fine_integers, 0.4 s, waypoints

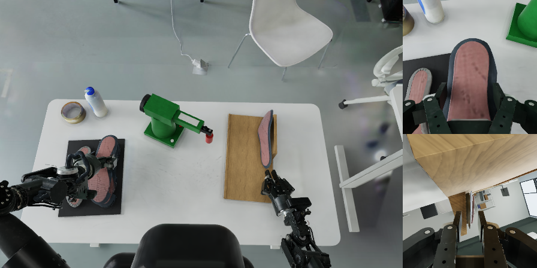R 399 -314 51, 94 21 -29, -12 94 31, 25. L 427 318 119, 57 -7 -82, -11 -99 1, 68. Camera 67 -31 1179, 40 -1 -92, 2 -100 2
39919,-31429,5055,1002,18747,3783,2474,42740,31808,11859,29538,-1661,9292,6829

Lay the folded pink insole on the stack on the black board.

40129,-31366,4591,968,18693,3701,2610,42877,32294,10976,29732,-741,9139,5186
